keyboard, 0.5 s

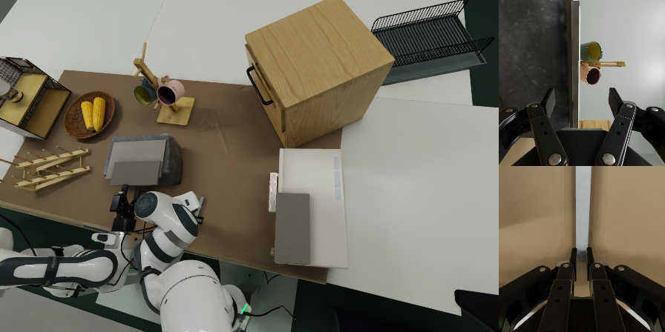R -354 901 115, 0 100 1, 97 0 -25, 14. L -566 785 220, 3 0 100, -2 -100 0, 70. Camera 921, -14 93 34, 99 15 0

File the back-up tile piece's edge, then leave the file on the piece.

R> r42 x14 L> r23 k14 q3 l13 x1
